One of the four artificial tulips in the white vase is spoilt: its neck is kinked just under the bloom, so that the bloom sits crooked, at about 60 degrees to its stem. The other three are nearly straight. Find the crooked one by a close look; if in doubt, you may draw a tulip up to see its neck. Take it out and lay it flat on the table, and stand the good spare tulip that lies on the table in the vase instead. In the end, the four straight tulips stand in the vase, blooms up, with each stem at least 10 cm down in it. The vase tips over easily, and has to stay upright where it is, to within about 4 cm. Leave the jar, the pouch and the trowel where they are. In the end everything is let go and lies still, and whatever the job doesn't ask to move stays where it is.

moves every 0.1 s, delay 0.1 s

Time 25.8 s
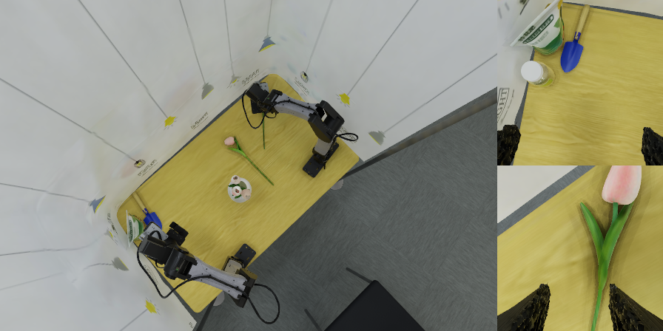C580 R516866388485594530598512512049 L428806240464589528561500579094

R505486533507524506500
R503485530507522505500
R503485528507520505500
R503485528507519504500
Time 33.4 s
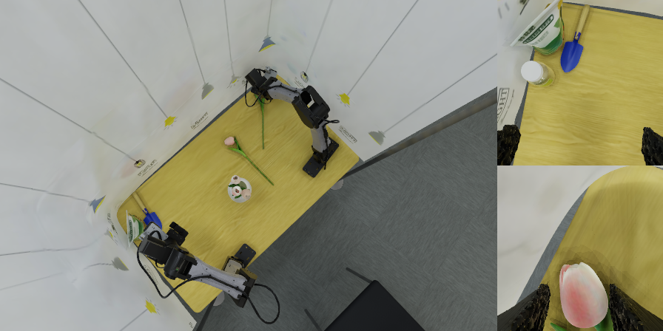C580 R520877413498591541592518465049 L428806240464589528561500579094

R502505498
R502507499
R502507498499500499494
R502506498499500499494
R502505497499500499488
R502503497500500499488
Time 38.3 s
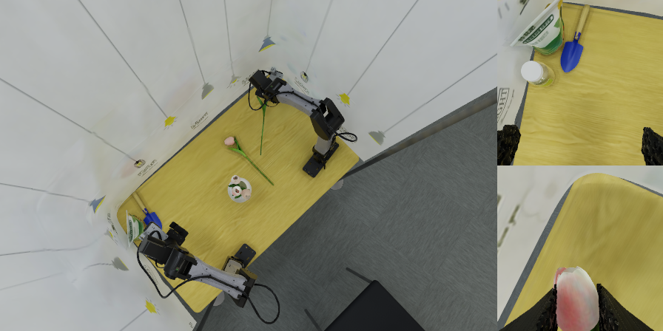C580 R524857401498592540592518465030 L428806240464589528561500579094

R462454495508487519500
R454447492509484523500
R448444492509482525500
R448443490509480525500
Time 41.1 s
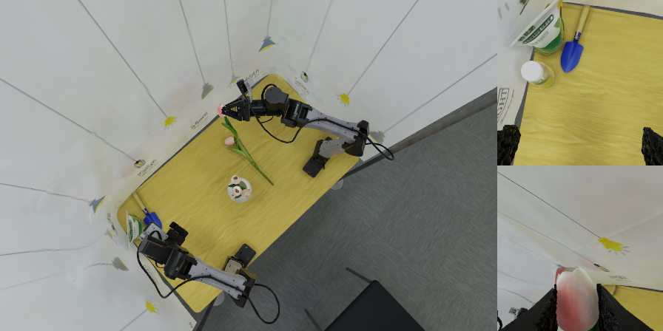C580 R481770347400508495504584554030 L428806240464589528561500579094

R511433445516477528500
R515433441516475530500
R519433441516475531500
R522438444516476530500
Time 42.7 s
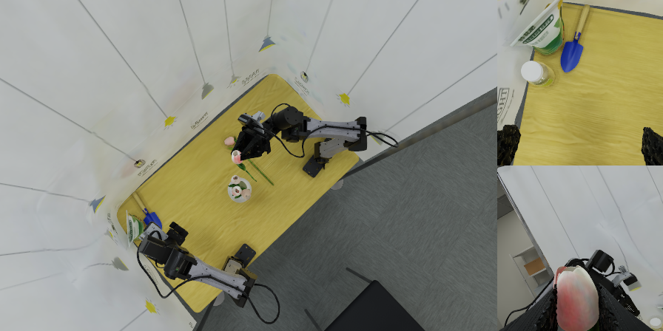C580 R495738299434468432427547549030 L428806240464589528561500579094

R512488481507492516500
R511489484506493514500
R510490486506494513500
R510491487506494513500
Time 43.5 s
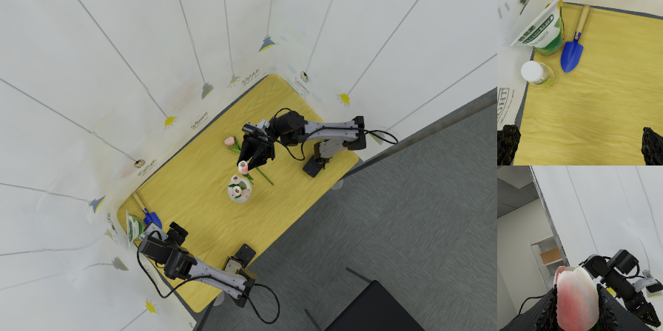C580 R500736291446465423417537542030 L428806240464589528561500579094

R506494492504496511500
R504494494504497510500
R503495495504498509500
R502496495503498508500
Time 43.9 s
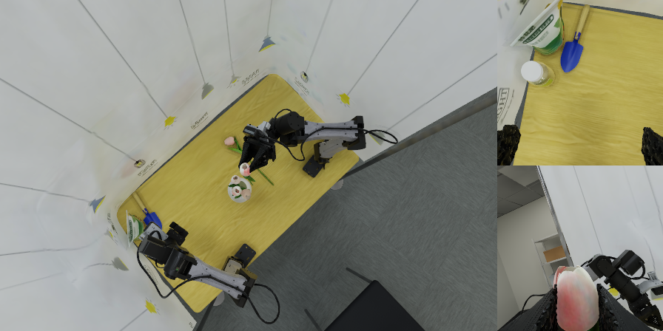C580 R501735290449465422415534540030 L428806240464589528561500579094

R502496496503498508500
R501496496503498508500
R501496496503498508500
R501497496503498507500
R501497496503498507500
R501496496503498507500
R501497496503498507500
R501496496503498507500
R501497496503499507500
R501497496503499507500
R501497496503499507500
R501497496503498507500
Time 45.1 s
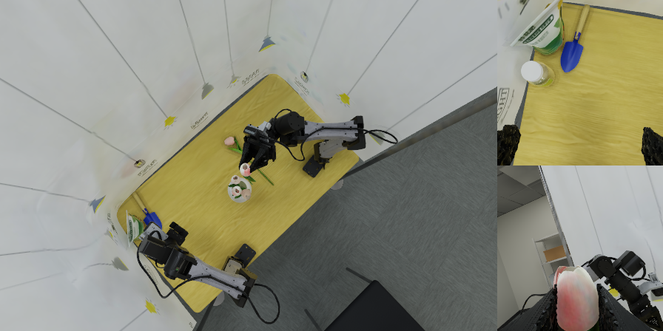C580 R501735290449465421415533540030 L428806240464589528561500579094

R501497496503498507500
R501497497502498506500
R501497497502499506500
R502497497502499506500
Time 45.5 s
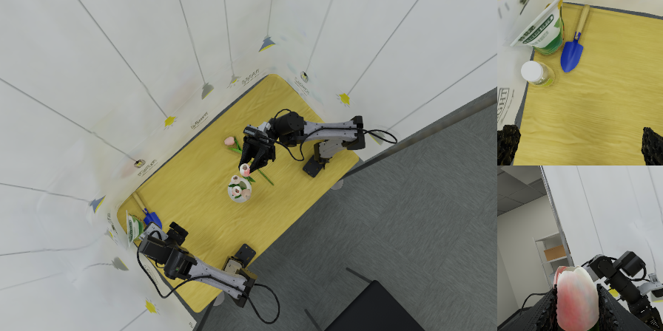C580 R501735289450465421414532540030 L428806240464589528561500579094

R501498497502499505500
R501498498502499505500
R501498498502499505500
R501498498502499505500
R501498498502499505500
R498502497502499505506
R496506497502499505500
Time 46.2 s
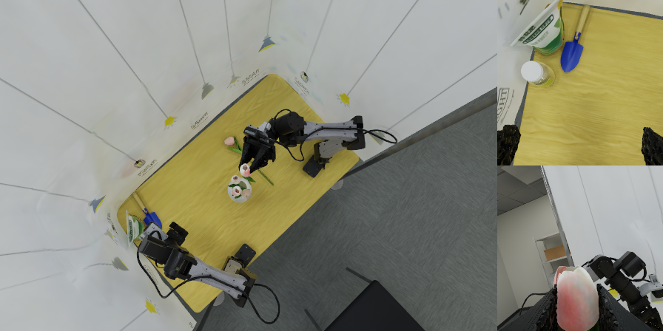C580 R501735289450464421414531540030 L428806240464589528561500579094

R492514496502499505500
R489522495502499504500
R486529495502499502500
R485532495
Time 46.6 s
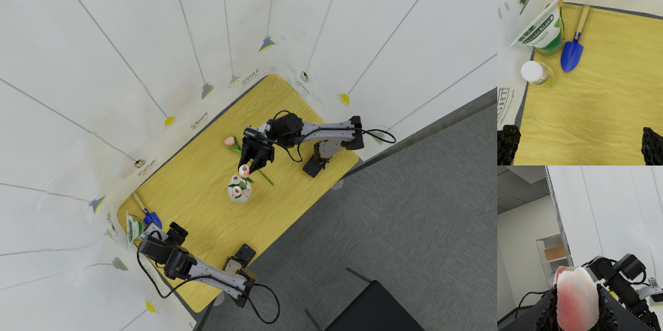C580 R500737289452463421413527540030 L428806240464589528561500579094

R489530496
R494529497501500503500
R497528498501500503500
R499528499501500503500
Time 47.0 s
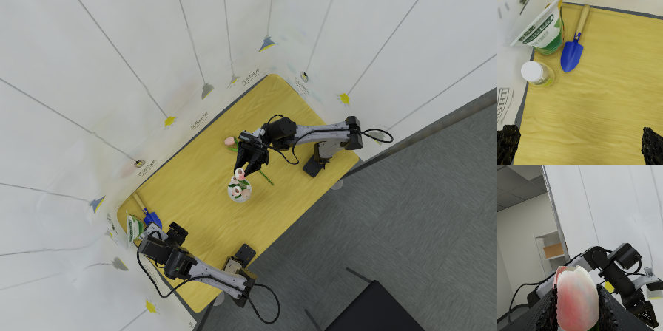C580 R497746288452464420413528540030 L428806240464589528561500579094

R501527500501500504500
R503528500501500504500
R505533500500500504500
R506537500500500505500
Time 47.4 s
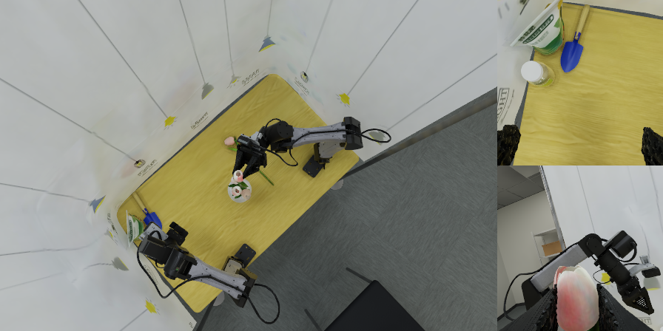C580 R496755288451465420413529540030 L428806240464589528561500579094

R508538501500500505500
R509536501499501506500
R509536502499503506500
R507537502499505506500
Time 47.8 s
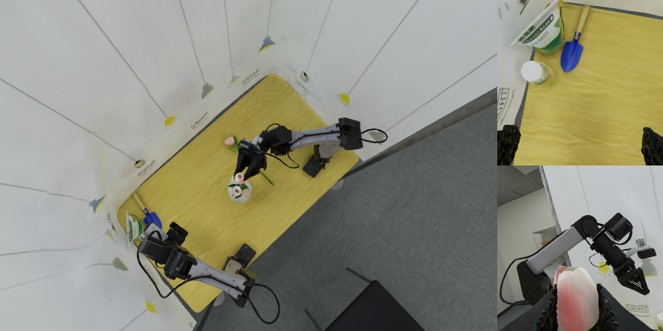C580 R497769288451465420413529541030 L428806240464589528561500579094

R505536504499507505500
R503534505498510506500
R501532506498511505500
R500530506498512505500
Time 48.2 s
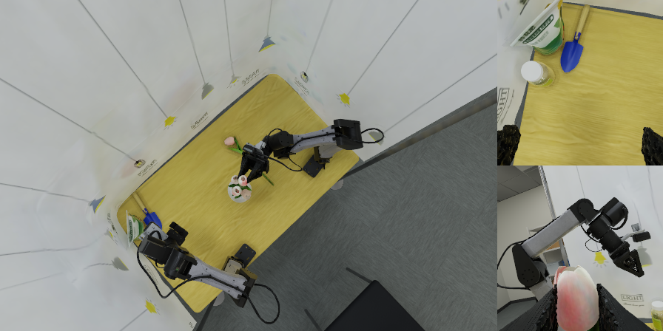C580 R499781288448465422415528544030 L428806240464589528561500579094

R499527507498513504500
R499524507498513504500
R499517506498511504500
R498514506499510504500
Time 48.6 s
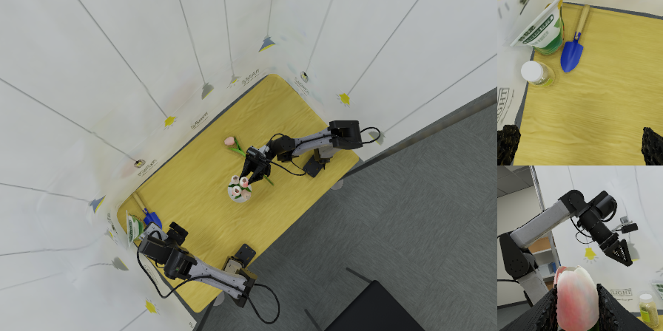C580 R500790288442464427418527551030 L428806240464589528561500579094

R498513506499509503500
R499515506499508502500
R499515505499507502500
R499512505499506502500
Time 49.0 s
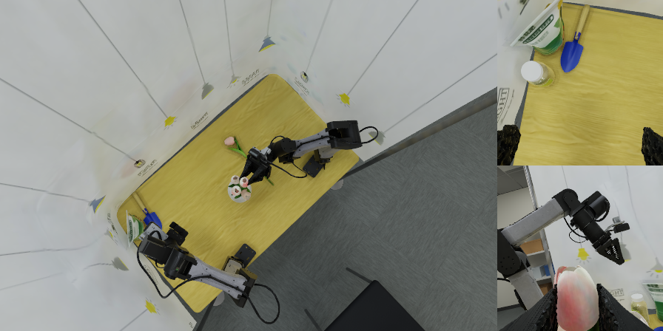C580 R500792288439463430421526555030 L428806240464589528561500579094

R500510505499506502500
R501511504499506501500
R501513504499506501500
R500512504499505501500
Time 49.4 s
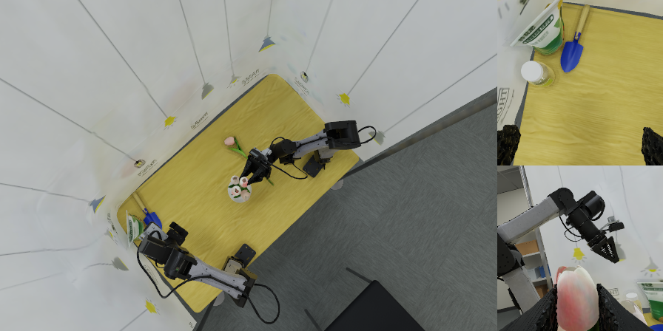C580 R499795289436462433423526558030 L428806240464589528561500579094

R500509504499504501500
R500507503499503501500
R502506503
R502506502
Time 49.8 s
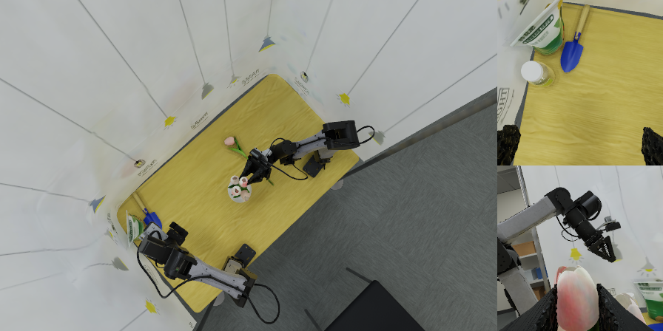C580 R499796289435462434424526560030 L428806240464589528561500579094

R502506502
R501507502
R501507502
R501506502
R501507502
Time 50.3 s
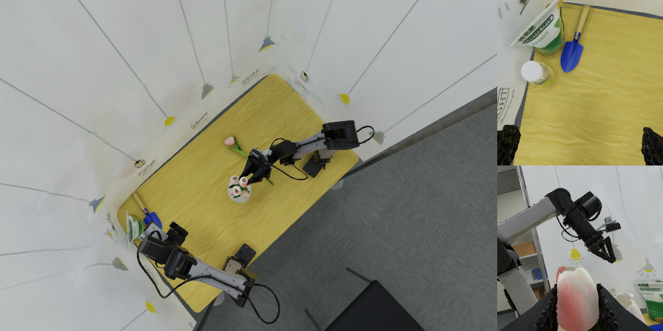C580 R499796289435461434424525560030 L428806240464589528561500579094

R501507502
R501507502
R501506502
R501506502
R501506502
R501505502
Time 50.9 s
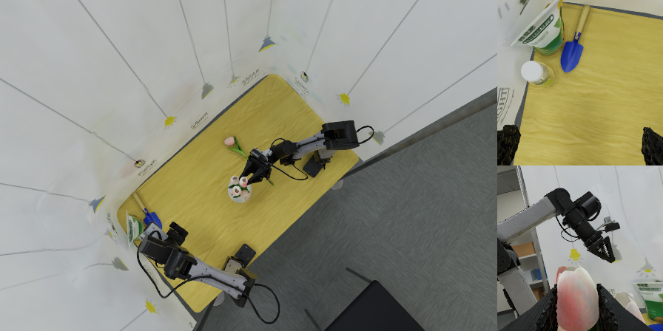C580 R499797289435461435424526560030 L428806240464589528561500579094

R501505501
R501505501
R501505501
R501505502
R501505501
R501505501
R501505501
R501505502
R501505501
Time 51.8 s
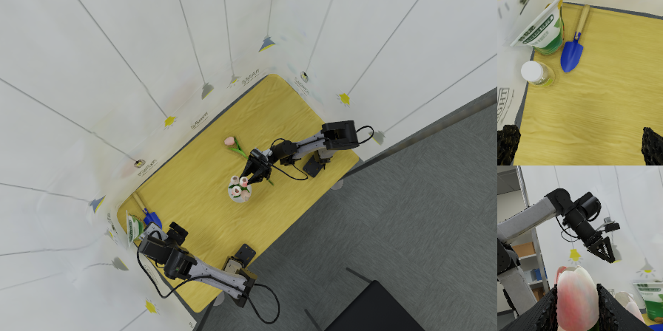C580 R499797289435461435424525560030 L428806240464589528561500579094

R500504501
R500503501
R500503501
R501506501501503499500
R502510500501506499500
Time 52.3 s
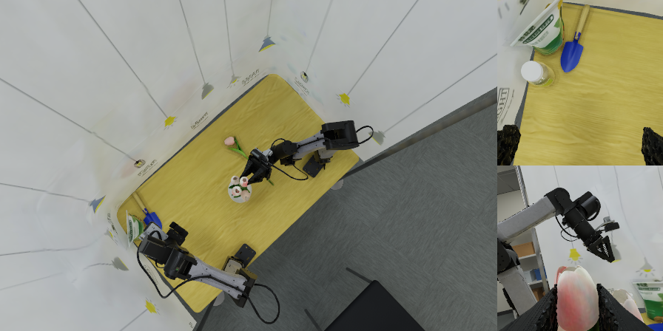C580 R500797289435461435425525561030 L428806240464589528561500579094

R502512500501507499500
R502510500501507499500
R501504503500506500514
R501502503500504500514
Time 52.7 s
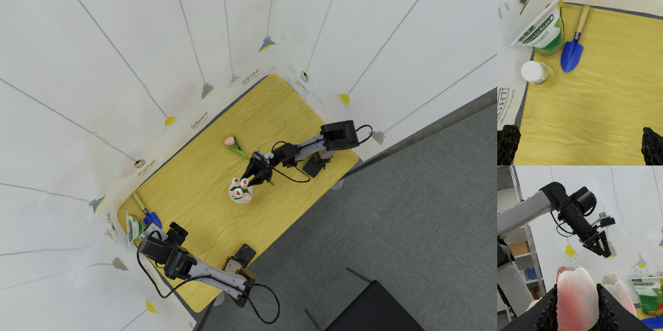C580 R500800288431462438428526564032 L428806240464589528561500579094

R501501503500503500509
R501499503
R502499502
R502499502
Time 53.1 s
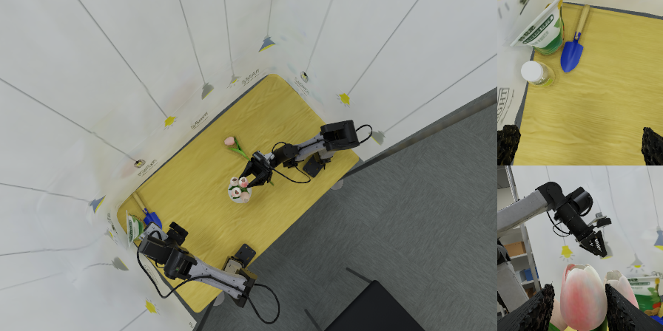C580 R500801289430462439429526566043 L428806240464589528561500579094

R507499506501499500500
R511498510501496499500
R518497516502493498500
R522496520503489497500
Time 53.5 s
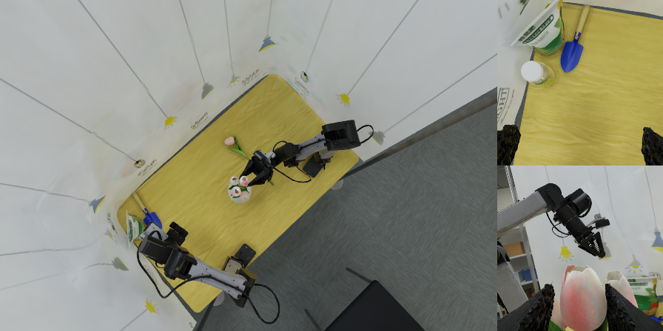C580 R501800291430462440430525567043 L428806240464589528561500579094

R517498526504488494507
R510501529505489491507
R505505519504490490500
R503502515503490491508
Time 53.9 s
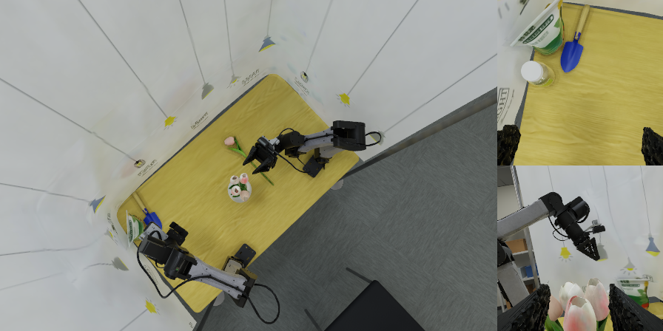C580 R504798303431464437428523566049 L428806240464589528561500579094

R502497514503491492508
R499494518503493494505
R499495517502494494500
R499498510501494494500
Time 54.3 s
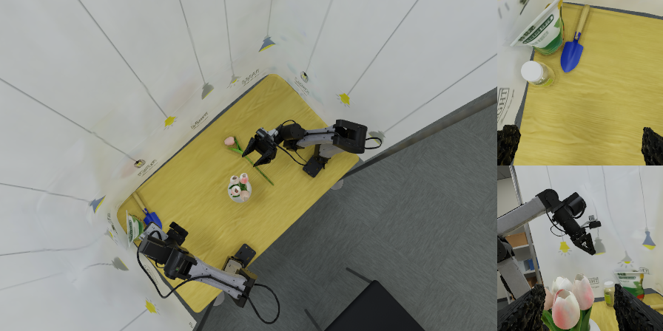C580 R504797309432469434427523564057 L428806240464589528561500579094

R499500508501494494505
R499499507501495495505
R499497509501496496500
R499495509501497497500
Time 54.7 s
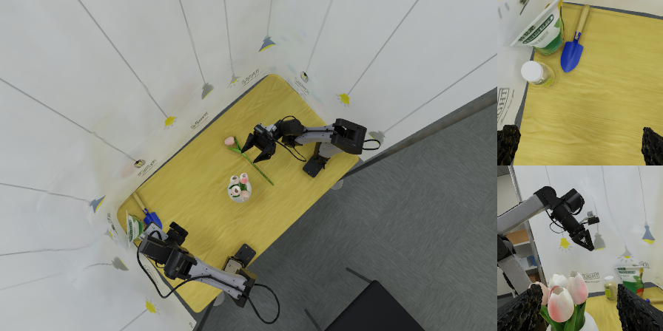C580 R504797312432472432426526562061 L428806240464589528561500579094

R499495509501497497500
R499495508501497498500
R499496507501497498500
R499497505501497498500
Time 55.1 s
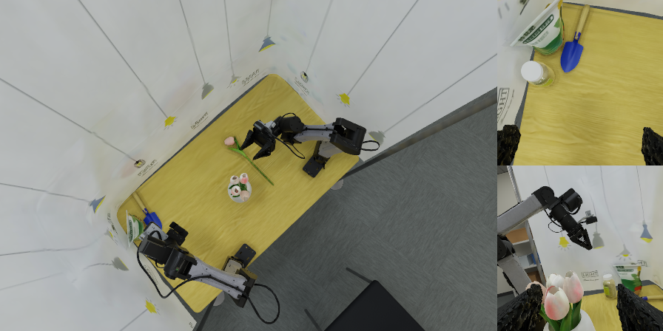C580 R503797315432474431426526562062 L428806240464589528561500579094

R500496502
R501496501
R500496502
R500496502
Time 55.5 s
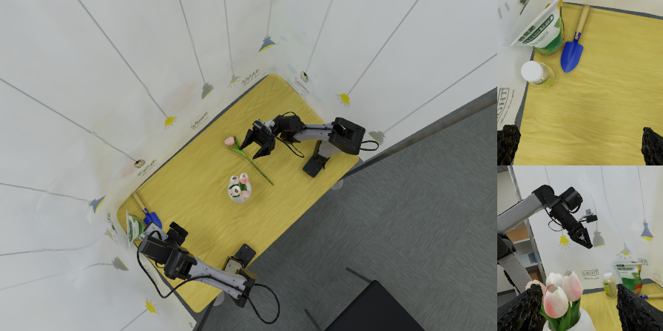C580 R503797315433475430426527562062 L428806240464589528561500579094

R500496502
R500496502
R500496502
R500496502
R500497502
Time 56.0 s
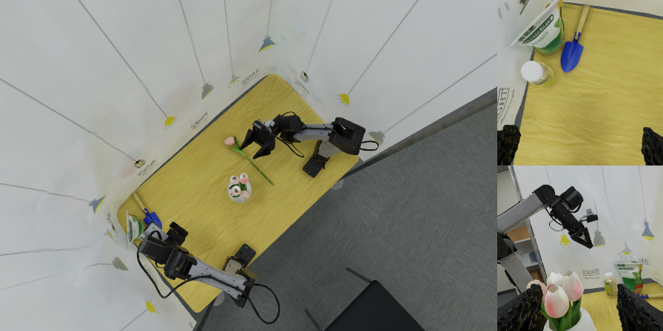C580 R503796316433475430426527561062 L428806240464589528561500579094

R500498501
hold
hold
hold
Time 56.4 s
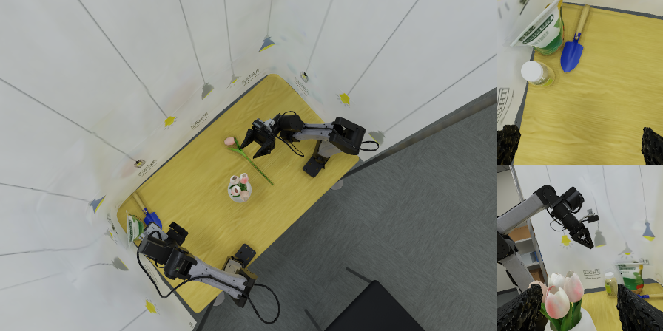C580 R503796316434475429425527561062 L428806240464589528561500579094

hold
hold
hold
hold
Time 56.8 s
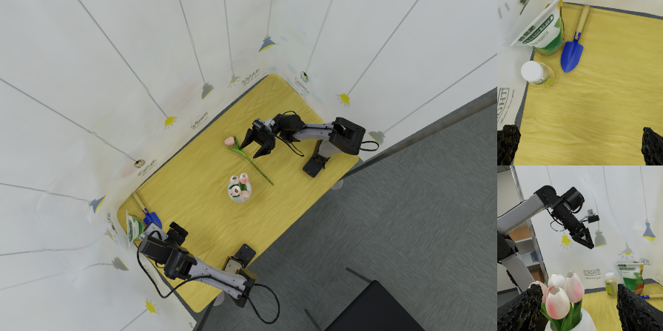C580 R503796316434475429425527561062 L428806240464589528561500579094

hold
hold
hold
hold
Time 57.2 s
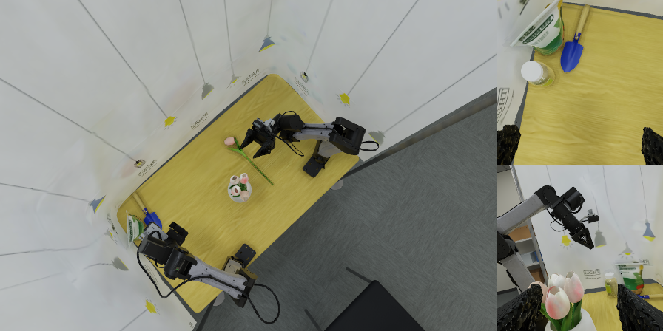C580 R503796316434475429425527561062 L428806240464589528561500579094

hold
hold
hold
hold
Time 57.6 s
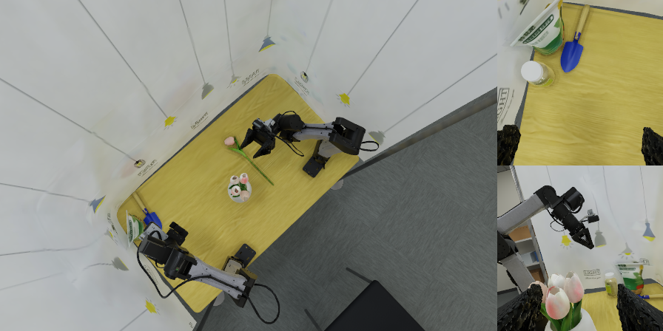C580 R503796316434475429425527561062 L428806240464589528561500579094

done
